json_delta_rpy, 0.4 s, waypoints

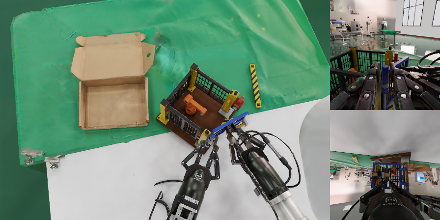R 350 -56 135, 93 31 -18, -32 95 0, 15. L 314 20 178, 85 -52 0, -52 -85 1, 19. Camera 148 184 988, 33 -5 -94, -15 -99 0

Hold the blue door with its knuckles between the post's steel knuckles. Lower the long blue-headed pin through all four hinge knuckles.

{"right": {"position": {"x": -4.0, "y": -4.0, "z": 0.1}, "rotation": {"roll": -0.1, "pitch": 0.1, "yaw": -0.3}, "grip": 0.12}, "left": {"position": {"x": -4.2, "y": 3.4, "z": -0.3}, "rotation": {"roll": 0.0, "pitch": 0.1, "yaw": 0.1}, "grip": 0.14}}
